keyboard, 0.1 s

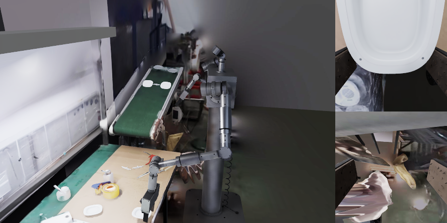R 91 729 2231, -54 83 10, 16 -2 99, 78. L -104 1004 1105, -12 99 4, 31 0 95, 77. Camera 1053, 0 34 94, 100 0 0

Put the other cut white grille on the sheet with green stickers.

L> x4
